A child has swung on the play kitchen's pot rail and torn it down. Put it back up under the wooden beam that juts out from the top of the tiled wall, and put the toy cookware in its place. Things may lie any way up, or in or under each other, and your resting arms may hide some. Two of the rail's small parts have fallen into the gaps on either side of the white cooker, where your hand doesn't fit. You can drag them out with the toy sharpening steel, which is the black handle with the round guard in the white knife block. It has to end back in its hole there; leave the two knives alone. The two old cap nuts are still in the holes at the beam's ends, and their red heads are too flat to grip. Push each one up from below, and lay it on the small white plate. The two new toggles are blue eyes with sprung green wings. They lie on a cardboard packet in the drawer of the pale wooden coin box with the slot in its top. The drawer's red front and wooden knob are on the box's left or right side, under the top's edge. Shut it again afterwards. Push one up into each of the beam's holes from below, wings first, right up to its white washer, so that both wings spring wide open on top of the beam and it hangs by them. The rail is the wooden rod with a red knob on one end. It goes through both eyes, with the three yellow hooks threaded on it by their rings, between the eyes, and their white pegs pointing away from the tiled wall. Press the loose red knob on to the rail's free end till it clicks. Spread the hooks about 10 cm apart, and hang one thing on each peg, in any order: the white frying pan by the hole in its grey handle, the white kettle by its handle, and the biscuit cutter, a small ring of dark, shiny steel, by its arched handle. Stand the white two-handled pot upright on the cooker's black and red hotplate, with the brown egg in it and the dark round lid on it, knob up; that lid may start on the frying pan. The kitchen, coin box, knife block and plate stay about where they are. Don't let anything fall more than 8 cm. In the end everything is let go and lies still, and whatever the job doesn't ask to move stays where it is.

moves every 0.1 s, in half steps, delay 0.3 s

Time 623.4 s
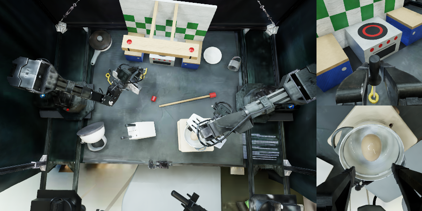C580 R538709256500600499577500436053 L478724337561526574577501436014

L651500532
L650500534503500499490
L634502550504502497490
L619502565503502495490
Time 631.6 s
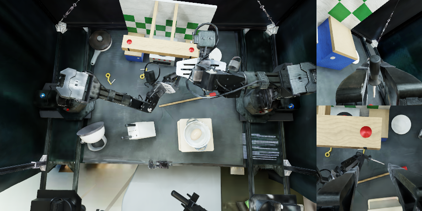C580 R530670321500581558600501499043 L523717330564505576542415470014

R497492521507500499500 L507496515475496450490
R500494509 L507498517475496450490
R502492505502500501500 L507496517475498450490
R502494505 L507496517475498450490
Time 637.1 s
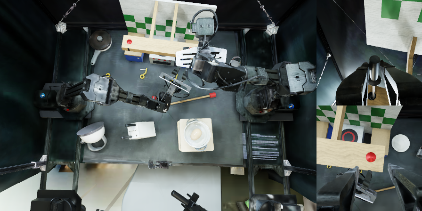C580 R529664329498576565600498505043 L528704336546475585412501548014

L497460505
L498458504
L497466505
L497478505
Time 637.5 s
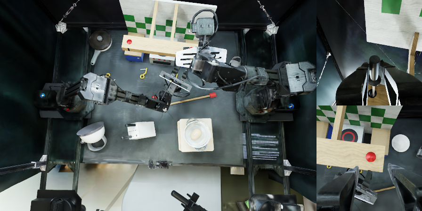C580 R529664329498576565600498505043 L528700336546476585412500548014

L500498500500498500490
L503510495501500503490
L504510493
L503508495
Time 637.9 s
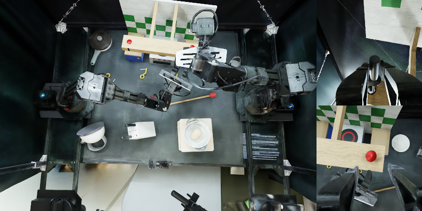C580 R529664329498576565600498505043 L528697337546475585412501547014

L503508495
L505508496
L503508495
L503508495
L503508495
L505506496
L505510496
L504508497
L502508496
L502508496
L504508497
L504508497
R499518518503502499500 L504508497
R498540538 L504508497
R499544543 L503508495
R500538537 L504508497
R500524516 L504508497
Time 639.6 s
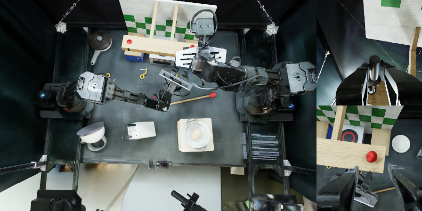C580 R528666330498576565600498505043 L528697337546475586412500547014

R500512504 L502508496
R499506497500500500460 L502508496
R497502494500500500460 L504508497
R496504495500500500473 L504508497
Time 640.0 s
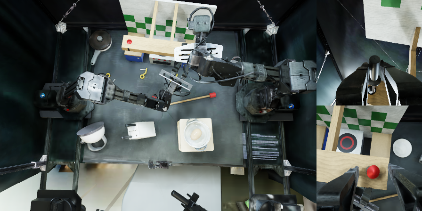C580 R528671336499575566600498504043 L528697337546475586412500547014

R499502497500500500483 L503508495
R499504497500502500483 L502508496
R497502496500500500483 L504508497
R499502497 L504508497
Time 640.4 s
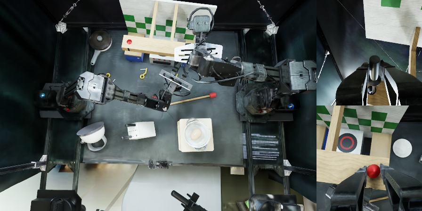C580 R528671336499575566600498504018 L528697337546475586412500547014

R497502496 L504508497
R497502496 L502508496
R497502496 L503508495
R499502497 L504506497
R497502496 L504508497
R496504498 L502506496
R497502496 L501508498
R497502496 L504506497
R504472509498502499490 L502506496
R510444519 L502508496
R538476551490508501490 L502508496
R565524581485512503490 L502508496
R577566592479514505490 L500544496
R577586585476514507490 L500578496
R571606566474512506490 L469580499
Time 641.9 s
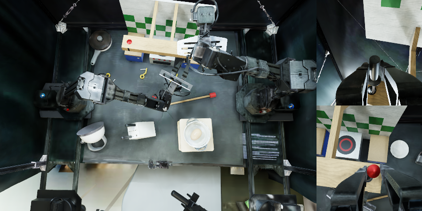C580 R532667340500577563600498503018 L528697337546475586412500547014

R570614556475512504490 L437566502498498499490
R570624543478508502490 L393546508497498501490
R568630535484504500490 L364528515496496503490
R563632523491498500490 L348508515495498502490
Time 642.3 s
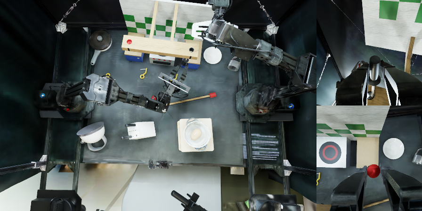C580 R546681355502585552600502494018 L525707336546475586412501547014

R559634516496496498490 L345508513495498504490
R555642512493494496490 L346510511495500504490
R551648512489492496490 L349512513497500505490
R549648520481494494490 L367508514497500505490
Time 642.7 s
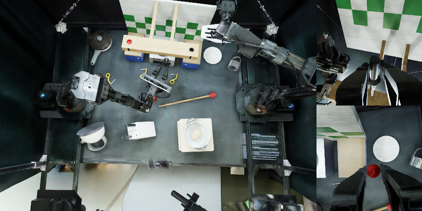C580 R558703361502589545600502491018 L503712339544478587411501546014

R546648528473498495490 L383512514496500507490
R542640527471496495490 L411508508499502506490
R536636522470494497490 L428510506
R522618510479496500490 L454508505
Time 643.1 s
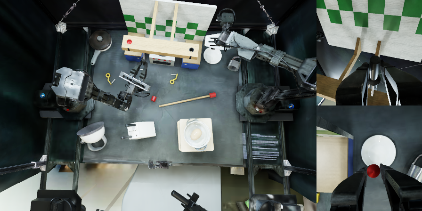C580 R568730364502593537600499496018 L477713341545481587411502546014

R512602500488500500490 L474506502
R504580493494502499490 L487506502
R502564492 L491506504498498504490
R503540490 L491508504
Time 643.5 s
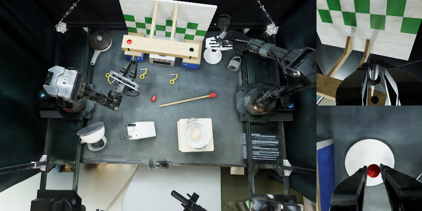C580 R572747368502596527600498500018 L470713342546482587412501547014

R503524490 L492508502
R498508495497500501516 L491508504
R494500499499500502516 L489508503
R495502497499500502512 L490506501
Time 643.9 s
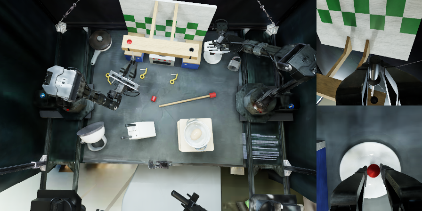C580 R572755368502596526600498500018 L470713342546482587412502547014

R495500497 L492506502
R496502498 L492506502
R496502495 L490508501
R497502496 L492506502
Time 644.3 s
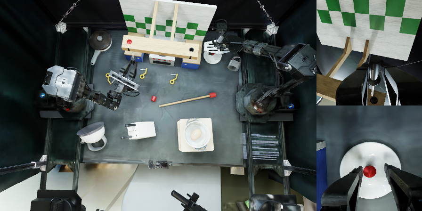C580 R572756368501596526600499500032 L470713342546482587412502547014

R497502496 L492506502
R497502496 L492506502
R497502496 L490508501
R497502496 L492508502
R497502496 L492506502
R497502496 L493506501
L493506501
R497502496 L493506501
L493506501
R495466488 L490488506
R494432481502498501500 L490468510
R483404473511490506500 L493474508
R473394470518484512500 L494492506
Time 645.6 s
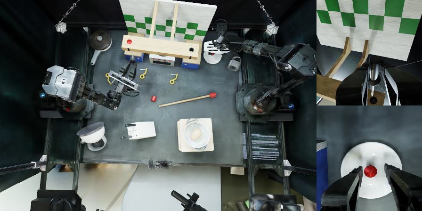C580 R572755368501597526600499499032 L469713342546483587412501547014

R452380471525474521500 L495500504
R439372474528468524500 L499500502500500500490
R432370479526464523500
R427366483523462524500 L496502503
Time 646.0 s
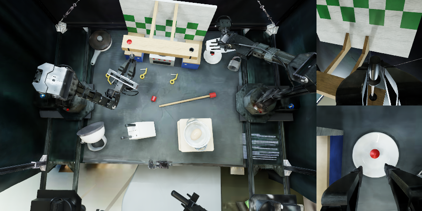C580 R568738364494594533600505506032 L469709342547483587412501548014

R426364489522462523500 L496502503
R424364493520460522500 L496502503
R417368493521460520500 L496502503
R413372493521460520500 L496504503
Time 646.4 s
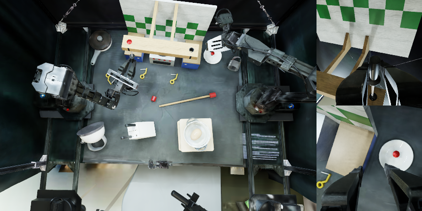C580 R557716360472586543594515530032 L469709342547483587412501548014

R405378487522460521505 L496504503
R398380483524462522505 L496502503
R388390475524462522500
R380400469522462521500 L496502503
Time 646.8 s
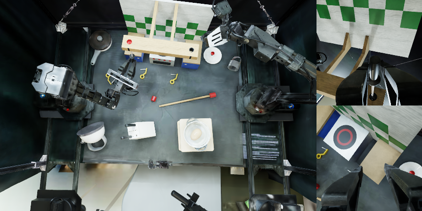C580 R543694359451575544581520555032 L469709342547483587412501548014

R372416462523464520500 L498504504
R365430458525466516500 L496502503
R359448453526468514500 L496502503
R356462451529470514500 L498502504
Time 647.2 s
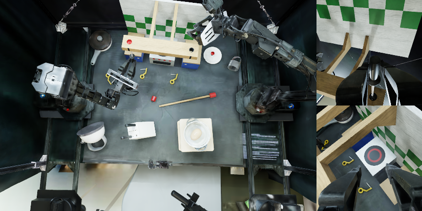C580 R525675355433562541563518576036 L469709342547483587412501548014

R359478453529472514500
R364488453528474515500
R382492458524480515500
R399494468519484515500
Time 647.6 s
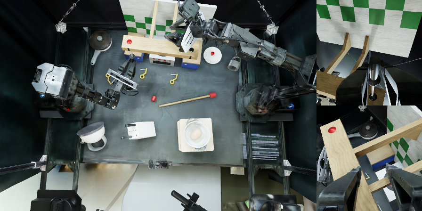C580 R501668348421550535546509589036 L469709342547483587412501548014

R423494474514486512505 L499502502
R440492481508490511505 L499502502
R465488490504494509500
R481486492501498507500
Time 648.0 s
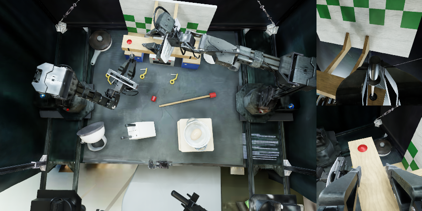C580 R481669341414540531534499594037 L469709342547483587412501548014

R491486495
R493488496
R493486496
R493486496
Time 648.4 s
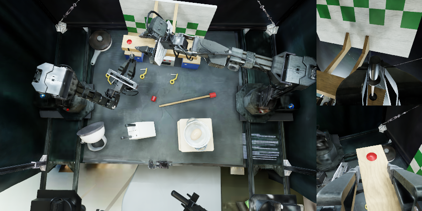C580 R476669340412537530531497595040 L469709342547483587412502548014

R493486496
R494486494
R494486494
R495486497
R493488496
R494488494
R493486496
R493486496 L496494503
R495488497 L493488505
R495488497 L494488506
R494488494 L499490502
R494488494 L504486500
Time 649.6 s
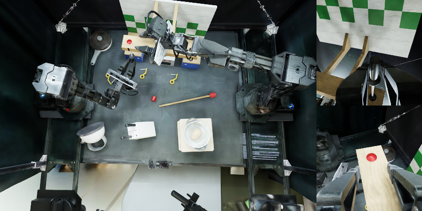C580 R476669340412537530531497595040 L469709342546483587412501547014

R496486495 L505480498
R495488497 L504474500
R495488497 L504472500
R495488497 L506466501
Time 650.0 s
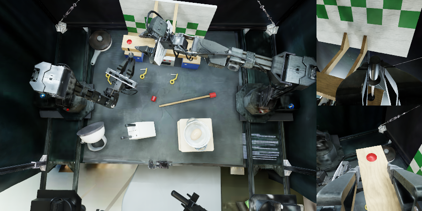C580 R476669340412537530531497595040 L468708343546483587412501547014

R494488494 L507462499
R495488497 L508458502
R495490497 L509458500
R495490497 L509468500
